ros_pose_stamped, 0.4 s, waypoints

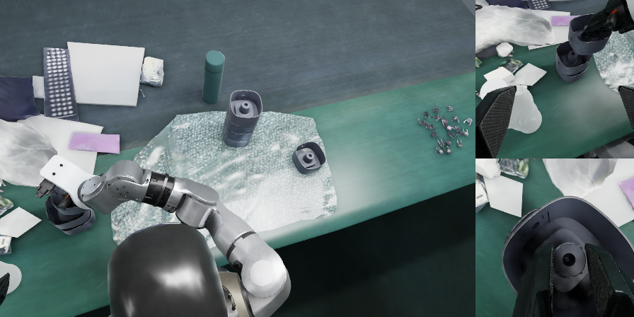R 320 160 146, 46 47 -75, 71 -71 -1, 24. L 162 282 272, 76 -29 -58, -35 -94 1, 82. Camera 2 -4 865, 37 -26 -89, -32 -94 14
right_pose: {position: {x: 0.3195, y: 0.1596, z: 0.1458}, orientation: {x: -0.865, y: -0.355, z: -0.326, w: 0.141}}
right_gripper: {position: 0.0235}
left_pose: {position: {x: 0.1618, y: 0.2825, z: 0.2717}, orientation: {x: 0.876, y: -0.157, z: 0.448, w: 0.083}}
left_gripper: {position: 0.0822}

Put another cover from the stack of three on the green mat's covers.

right_pose: {position: {x: 0.3117, y: 0.1832, z: 0.1457}, orientation: {x: -0.856, y: -0.370, z: -0.331, w: 0.141}}
right_gripper: {position: 0.0000}
left_pose: {position: {x: 0.1619, y: 0.2827, z: 0.2718}, orientation: {x: 0.876, y: -0.157, z: 0.448, w: 0.083}}
